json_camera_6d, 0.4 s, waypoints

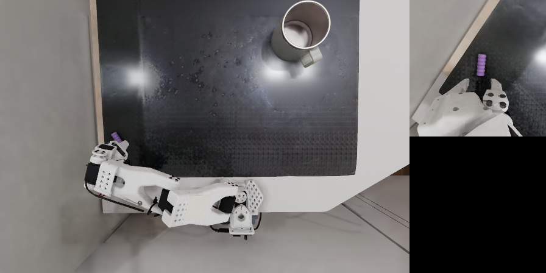R -203 31 538, -16 -16 97, 79 -61 3, 32. Camera 553, -8 8 -99
{"arm": {"position": [-0.203, 0.031, 0.538], "rotation": [-0.589, -0.777, -0.224, 0.793, -0.609, 0.026], "gripper": 0.032}}

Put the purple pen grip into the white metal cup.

{"arm": {"position": [-0.204, 0.022, 0.551], "rotation": [-0.570, -0.785, -0.244, 0.802, -0.596, 0.041], "gripper": 0.032}}
